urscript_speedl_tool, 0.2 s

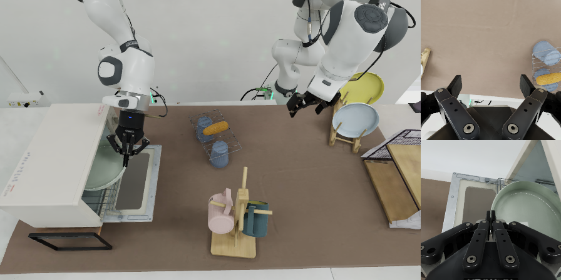R -256 639 395, -16 68 -71, -97 -24 -1, 3. L 316 568 544, -4 99 15, -99 -2 -17, 88. Camera 916, 1 80 61, 100 -1 0

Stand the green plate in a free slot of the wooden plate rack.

speedl(in_tool([0.000, 0.000, 0.000, -0.02, -0.02, 0.00]), a=5) # right
rq_move(255) # right
speedl(in_tool([0.000, 0.000, 0.000, 0.00, 0.00, 0.00]), a=5) # left
rq_move(0) # left
